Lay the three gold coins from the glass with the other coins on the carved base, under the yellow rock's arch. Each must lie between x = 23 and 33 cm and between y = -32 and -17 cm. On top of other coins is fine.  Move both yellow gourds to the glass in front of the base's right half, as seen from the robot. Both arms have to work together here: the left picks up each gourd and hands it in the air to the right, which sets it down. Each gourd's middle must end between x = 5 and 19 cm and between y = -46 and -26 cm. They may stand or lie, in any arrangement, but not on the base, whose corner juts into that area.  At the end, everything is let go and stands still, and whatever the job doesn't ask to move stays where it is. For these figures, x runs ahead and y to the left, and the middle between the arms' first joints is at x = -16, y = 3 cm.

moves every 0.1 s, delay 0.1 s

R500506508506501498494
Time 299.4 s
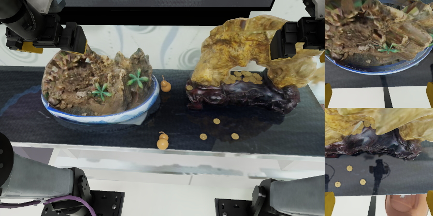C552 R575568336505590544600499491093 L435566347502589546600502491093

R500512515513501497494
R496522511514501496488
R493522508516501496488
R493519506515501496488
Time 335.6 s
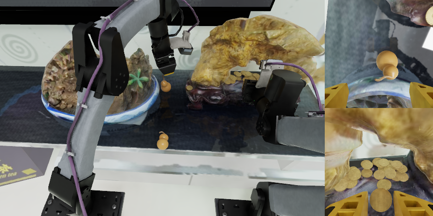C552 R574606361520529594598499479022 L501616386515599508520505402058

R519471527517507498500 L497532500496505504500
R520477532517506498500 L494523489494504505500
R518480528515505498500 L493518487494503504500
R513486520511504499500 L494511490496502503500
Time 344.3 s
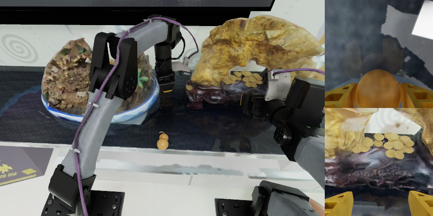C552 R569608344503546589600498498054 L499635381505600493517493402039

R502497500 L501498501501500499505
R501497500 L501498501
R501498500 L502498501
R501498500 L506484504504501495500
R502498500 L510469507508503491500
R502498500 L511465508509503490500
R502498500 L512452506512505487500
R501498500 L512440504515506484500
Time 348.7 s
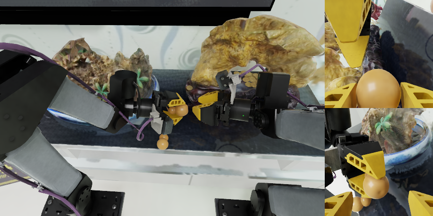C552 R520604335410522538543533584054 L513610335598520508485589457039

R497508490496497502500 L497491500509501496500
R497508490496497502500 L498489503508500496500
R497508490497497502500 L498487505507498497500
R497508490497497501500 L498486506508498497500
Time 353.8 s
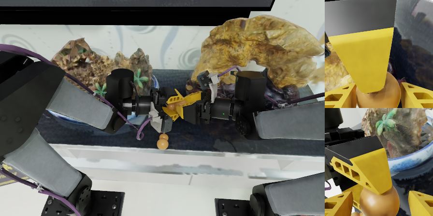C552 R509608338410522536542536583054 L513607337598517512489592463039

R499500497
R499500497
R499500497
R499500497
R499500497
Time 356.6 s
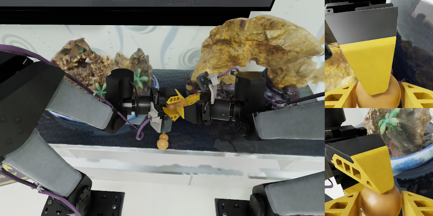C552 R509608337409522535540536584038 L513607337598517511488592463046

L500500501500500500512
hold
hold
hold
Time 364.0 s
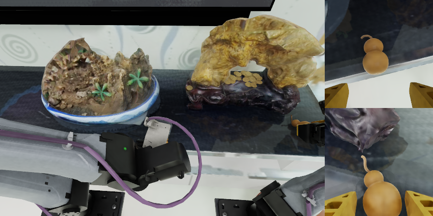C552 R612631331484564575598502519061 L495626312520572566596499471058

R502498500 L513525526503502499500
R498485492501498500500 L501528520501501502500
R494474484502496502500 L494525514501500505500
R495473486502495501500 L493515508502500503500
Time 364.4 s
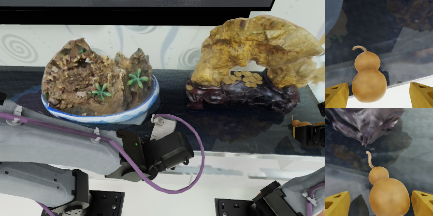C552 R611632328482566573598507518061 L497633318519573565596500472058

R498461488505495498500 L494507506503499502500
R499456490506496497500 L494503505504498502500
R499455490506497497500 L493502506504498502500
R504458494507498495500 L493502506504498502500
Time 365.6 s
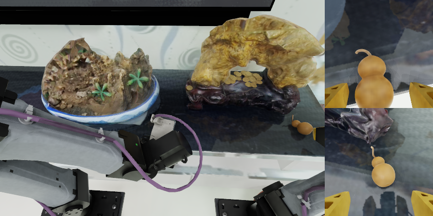C552 R614619321483566573598506517061 L496634319518572567596501473058

R502492504504498495500 L497502501
R502492504504498495500 L497502501
R502492504504498495500 L497502501
R502492504504498495500 L497502501
R502492504504498495500 L497502501
R502492504504498495500 L498502500
R501492503503499496500 L498502500
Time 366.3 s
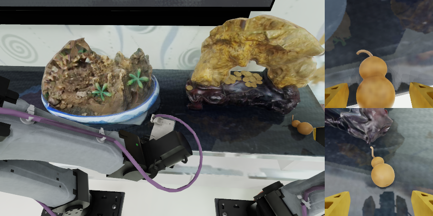C552 R615619321484566573598504518061 L496634320518571568596502473058

R501493503503499497500 L498502500
R500495502
R499497501
R499498501
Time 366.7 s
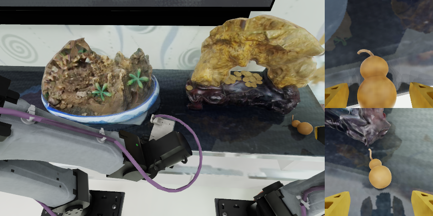C552 R615617321485565574598502518061 L495634320517571568596503473058

R499498501
R499498501
R499498501
R499498501
R499498501
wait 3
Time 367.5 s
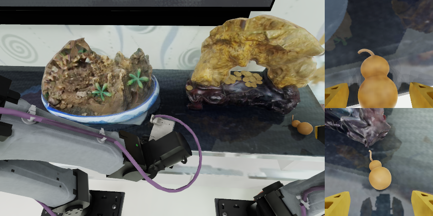C552 R615617321485564575598501518061 L495634320517571568596503473058

hold
R500500500500500500495 L500500500500500500495
R500500500500500500495 L500500500500500500495
R500500500500500500490 L500500500500500500490
R500500500500500500490 L500500500500500500490
R500500500500500500493 L500500500500500500490
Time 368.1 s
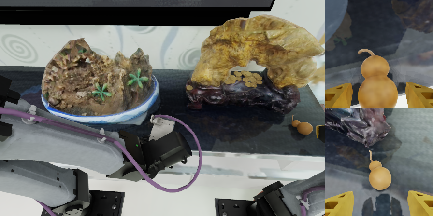C552 R615617321485564575598501518048 L495634320517571568596503473046

L500500500500500500490
L500500500500500500490
L500500500500500500490
L500500500500500500490
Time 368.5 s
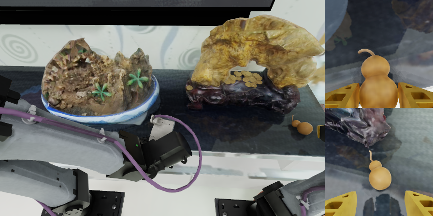C552 R615617321485564575598501518046 L495634320517571568596503473034

L500500500500500500490
L500500500500500500495
L500500500500500500495
L500500500500500500495
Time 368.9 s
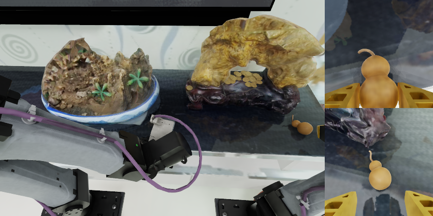C552 R615617321485564575598501518046 L495634320517571568596503473033

L500500500500500500505
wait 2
L503485503503501501500
L505470507506503502500
L506467507507503502500
L511464506511509501500
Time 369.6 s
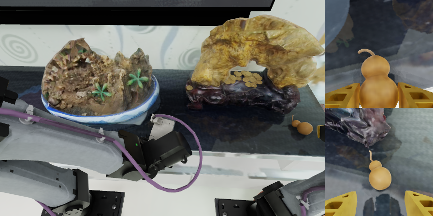C552 R615617321485564575598501518046 L496631321517569570596505471034

L511468504514514502500
L513473503516519503500
L516476502518522503500
L520479501518524502500
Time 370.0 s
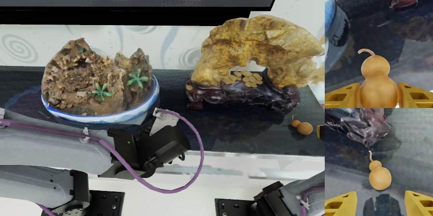C552 R615617321485564575598501518046 L497625323525561576590514460034

L525479501517526500500
L526477501518526499500
L528475500519527498500
L527476501519526498500
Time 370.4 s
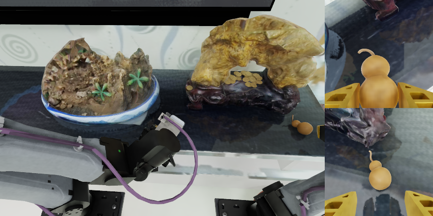C552 R615617321485564575598501518046 L500624323538551577578528443034

L527476501519527498500
L528474500520527498500
L528475498521528498500
L527475496521528498500
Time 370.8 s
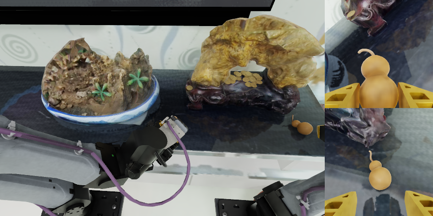C552 R615617321485564575598501518046 L503622325551542575563542434034

L527473496522528497500
L527471496522528497500
L527470495523529497500
R485499499499496502500 L526471494521527496500
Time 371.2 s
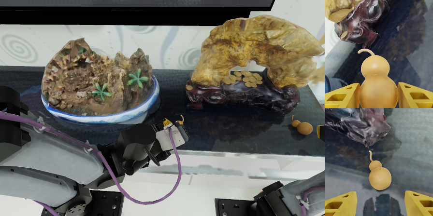C552 R615617321485564575598501518046 L506621327563533570546556431034

R469498498498492504500 L524473492519525496500
R456497496497489507500 L523474491518524496500
R461498497497490507500 L520475491514519495500
R458497498496489508500 L519475492514519495500
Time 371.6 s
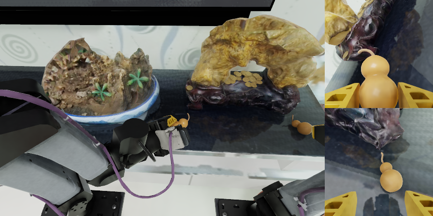C552 R607616321479565573596502526046 L509619327573527563533567433034

R454496499496488508500 L520475494515519495500
R447494499495486508500 L521475497516519496500
R445492499495487508500 L522475497518520497500
R445492498494488509500 L524470497519521496500
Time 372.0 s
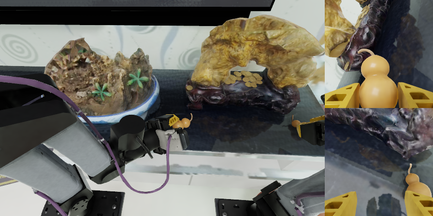C552 R595613323468565569592504539046 L510618328579524556523574437034

R445493498493488510500 L524470498520521495500
R461496496493493510500 L521472496516517494500
R462496496493493510500 L520476495515517496500
R459495497493493510500 L519477496516518497500
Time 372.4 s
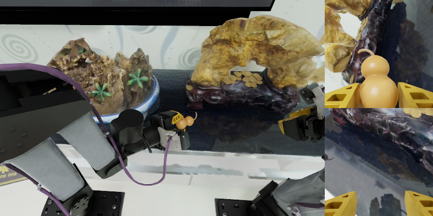C552 R583611324458565564587507550046 L513617328585519549514581444034

R450492499493490510500 L518480498517518498500
R461493498494493510500 L516482497514516497500
R464493500495494509500 L516486494512517499500
R461493503495493508500 L517489495512518500500
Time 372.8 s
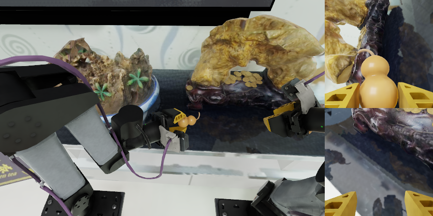C552 R571608326449564558580510559046 L515616329588518543506587451034

R454491506496489507500 L516492497512519502500
R455489507497489506500 L516495496512519503500
R458489507497491505500 L515495495512519504500
R459488508497491505500 L515495494511520504500
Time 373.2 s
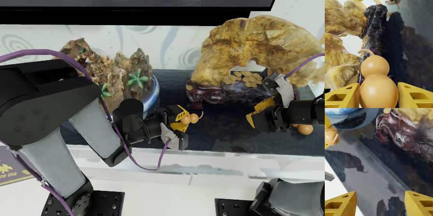C552 R555605328438562548568513572046 L517615331592516535498593462034

R471490507498494504500 L513496494508517503500
R472490508498494504500 L512493494509517503500
R470488510498493503500 L512491495510518503500
R465485510499491502500 L512487497511518502500
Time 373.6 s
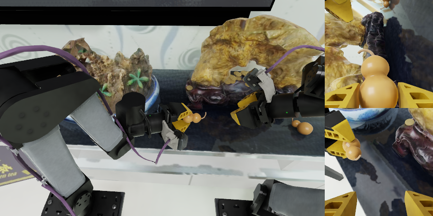C552 R544604329431561539559516579046 L519615332595518527490595472034

R475485511500494502500 L511486495509515501500
R482488510500496501500 L512484494511518502500
R484491508500495501500 L512483495514520503500
R487493507499496501500 L511480497513518501500
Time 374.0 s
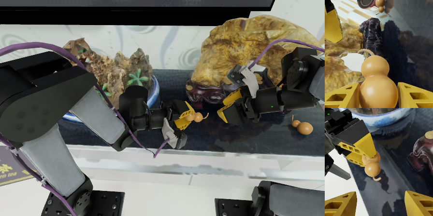C552 R535602329427560531551518584046 L521614334596520519484597484034

R495496506499498500500 L510479496510515500500
R501499506498501499500 L508481494506512499500
R502500504497501499500 L508479496505511498500
R502501503497501498500 L508477499505509496500
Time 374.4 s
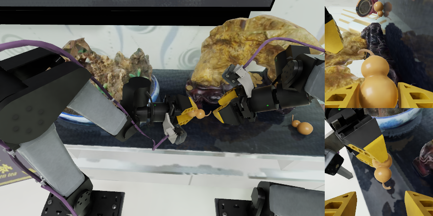C552 R534601329426560530549517586046 L522612335597520515481598493034

R503502503497501498500 L508477499505509496500
R503503503497501498500 L507478497504508496500
R503503503497501498500 L506484496502507497500
R503503503497501498500 L505489494500505497500
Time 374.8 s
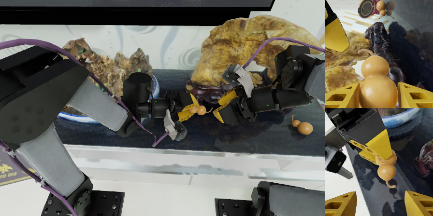C552 R534601329426560530549517586046 L523610337597519514481598497034

R503503503497501498500 L505490494499505498500
R503503503497501498500 L505489494499505497500
R503503503497501498500 L505489494499505497500
R503503503497501498500 L505489494499505497500
R503502503497501498500 L505489494499505497500
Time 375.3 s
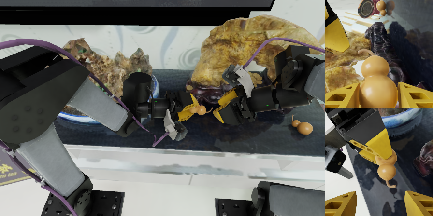C552 R534602329426561529549518585046 L523610337597519514481598497034

R503500502498501498500 L505490494499505498500
R502499501 L505490494499505498500
L504490496500504498500
L503490497500503498500
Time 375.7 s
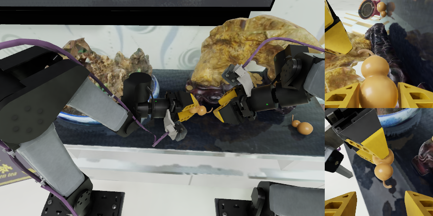C552 R534602330427561529549518585046 L523610336597519513482598497034

L503490497499503498500
L503490497500503498500
L504491497500503498500
L503490497500503498500
L503490497500503498500
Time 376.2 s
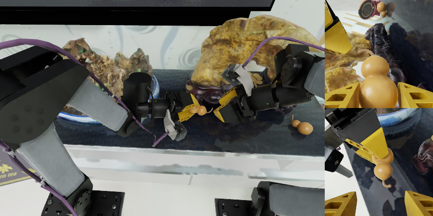C552 R534602330427562529549518585046 L523610336597519513482598497034

L503490497500503498500
L503490497500503498500
L503490497500503498500
L503491498499503498500
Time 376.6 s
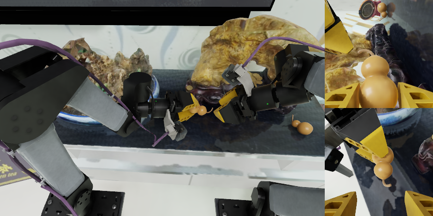C552 R534602329427562529549519585046 L523609336598518513482598497034

L503493498
L503493498
L502494498
L502494498
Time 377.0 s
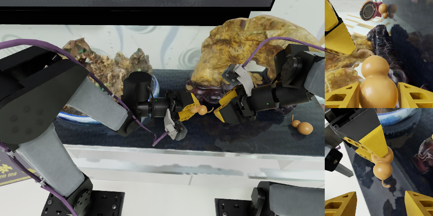C552 R534602329427562529550519585046 L523609336598518511483598497034

L502494498
L502494498
L502494499
L502495499
L501497499
L501498499
L500498499
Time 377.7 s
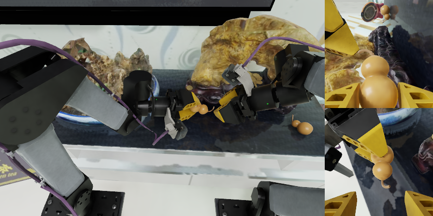C552 R534602329427562529550519585046 L524607336598517510483599497034

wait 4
R496504511502503499500 L500500499
R491507521503505499500
R492507520504505499500
R490513517503504499500
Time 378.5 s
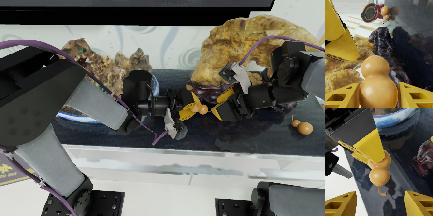C552 R532602333428562530551518584046 L524607335598517510483599497034

R489517512501503499500
R486519509
R488517509
R491515505501501499500
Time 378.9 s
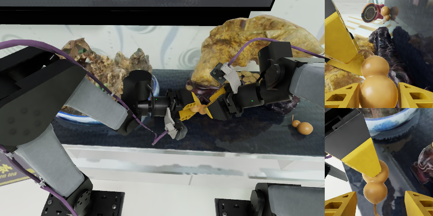C552 R528605335428563530552519584046 L524607335598517510483599497034

R494512502
R495512499500499499500
R496512497
R495512496500498499500
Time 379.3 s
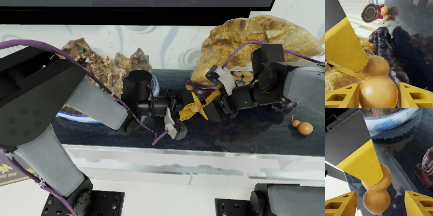C552 R526607335428563529551520584046 L524607335598517510483599497034

R496510496
R497506497501499500500
R499506499
R500506499
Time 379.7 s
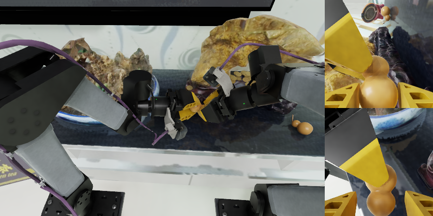C552 R525608334428563528550520584046 L524607335598517510483599497034

R500506499
R500506499
R500506499
R500506499
R500504499
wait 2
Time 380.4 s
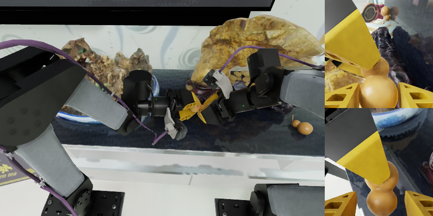C552 R525609334428563528550520584046 L524607335598517510483599497034

hold
hold
hold
hold
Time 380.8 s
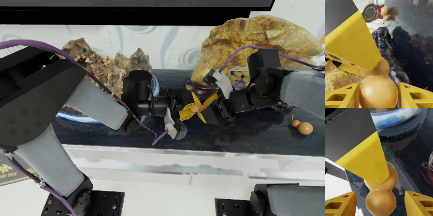C552 R525609334428563528550520584046 L524607335598517510483599497034

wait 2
R500499500501499500495
R499499500501499500495
R500499500501500500490
R500499500501500500490
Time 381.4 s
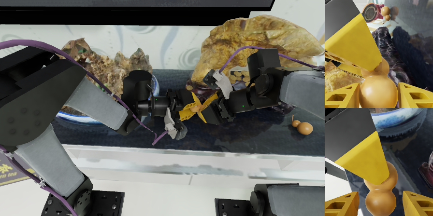C552 R525609334428563528550520584038 L524607335598517510483599497034

R500499500500499500490
R500498500501499500490
R500498500501500500490
R500498500501500500490
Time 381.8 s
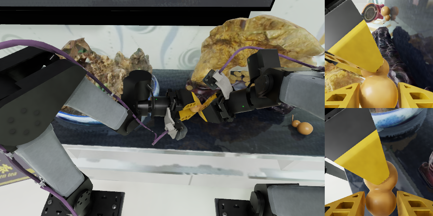C552 R525610334428563528550520584029 L524607335598517510483599497034

R500498500501499500495
R500498500501499500495
R500498500501500500495
R499498500501499500505
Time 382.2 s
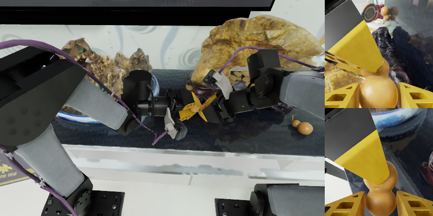C552 R525610334428563528550520584028 L524607335598517510483599497034

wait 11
L500501501500499500521
L500501500500499500521
L500501501500499500513
L499502501
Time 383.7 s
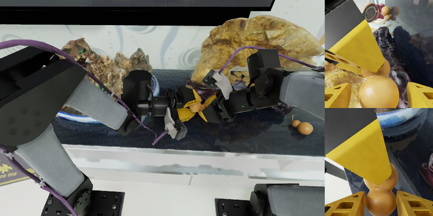C552 R525609334428563528549518585028 L524607335598516510484599497053

L499502501
L499502501
L499503500
L499503500
R511502500 L487506492497502502500
R521504500499499499500 L474509484494505504500
R525506499499498498500 L469510478492507505500
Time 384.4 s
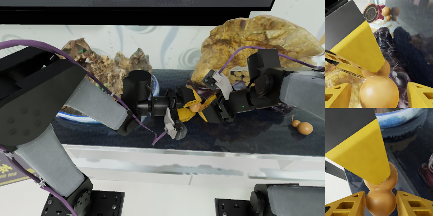C552 R527609334428563529550517585028 L522608334598517509483598495053

R531512497498506497500 L468496484496505503500
R535518493498513496500 L470485489500503501500
R527517492497512497500 L478489491
R526519486497513495500 L484494492500501501500
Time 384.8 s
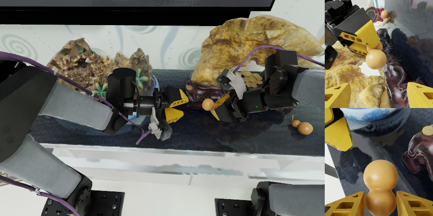C552 R537611334433565537558515580028 L512602334598516508484599497053

R528520484497516493500 L490499493499500501500
R538523485498519491500 L493500498
R547522491500520489500 L496497502500498501500
R539519496500515490500 L498498502
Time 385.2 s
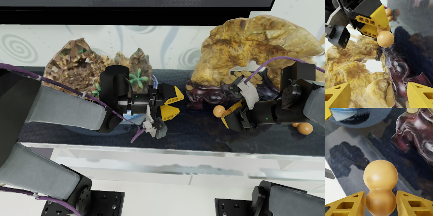C552 R546613330444568547571510570028 L511602334598515509485599497053

R538516502499514492500 L498498502
R540513508499514492500 L498498501
R547511512499516493500 L498498501
R539511511498512493500 L498498501
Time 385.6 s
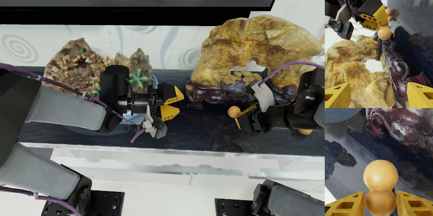C552 R557616331455571555581507558029 L511602334598515509485599497053

R540512509498514494500 L498498501
R543514506498517494500 L498498501
R543516504497517495500 L499498502
R544520501496519495500 L499498502
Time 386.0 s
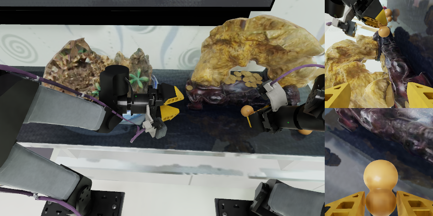C552 R569618333466573560589504546029 L511601333598516508484599496053

R545524499495520495500 L499499503
R543523497496520495500 L499498503
R544527497497519495500 L500498503
R543527498498518495500 L500497503
